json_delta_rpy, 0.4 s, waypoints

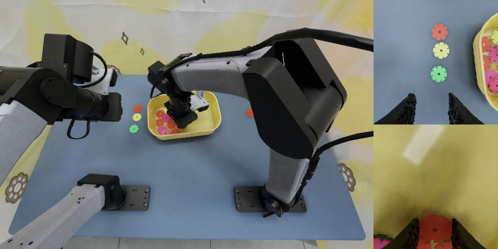R 248 36 16, -1 0 -100, -82 -57 0, 31. L 220 221 146, 41 1 -91, 0 -100 -1, 32. Camera -13 7 538, 44 2 -90, 1 -100 -2

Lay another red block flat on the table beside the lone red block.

{"right": {"position": {"x": 1.5, "y": -4.9, "z": 87.6}, "rotation": {"roll": 1.0, "pitch": -0.8, "yaw": -1.0}, "grip": 0.30}, "left": {"position": {"x": 0.0, "y": 0.1, "z": 0.2}, "rotation": {"roll": 0.0, "pitch": 0.3, "yaw": 0.1}}}
